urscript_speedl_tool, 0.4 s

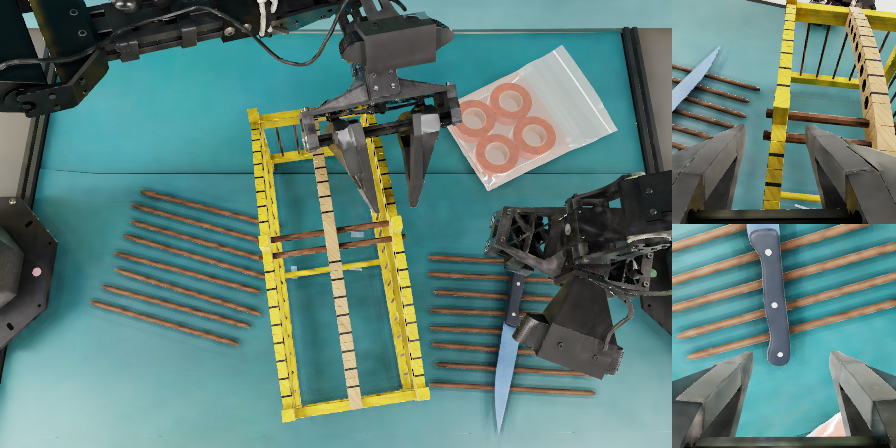R 220 594 130, -5 100 0, -95 -5 30, 42. L 55 499 180, 18 40 -90, -97 -7 -23, 33. Camera 694, -1 96 29, 100 1 0

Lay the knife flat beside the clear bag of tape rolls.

speedl(in_tool([-0.005, -0.015, 0.097, 0.06, -0.02, -0.03]), a=5) # right
rq_move(82) # right
speedl(in_tool([-0.017, 0.005, -0.007, -0.10, 0.09, 0.06]), a=5) # left
rq_move(123) # left
